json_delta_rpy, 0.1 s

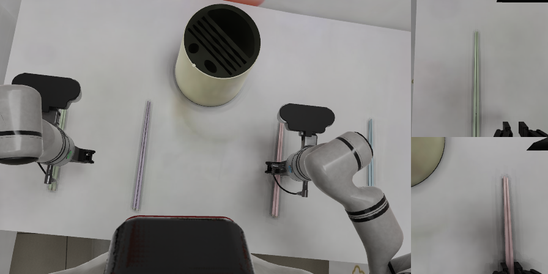R 196 -237 17, 0 1 -100, -10 -99 -1, 12. L 217 189 91, 0 0 -100, -9 -100 0, 17. Camera 144 11 905, 14 -9 -99, 0 -100 9

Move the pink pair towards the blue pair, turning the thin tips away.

{"right": {"position": {"x": -1.2, "y": -1.6, "z": 13.1}, "rotation": {"roll": 0.0, "pitch": 0.1, "yaw": -0.1}, "grip": 0.42}}
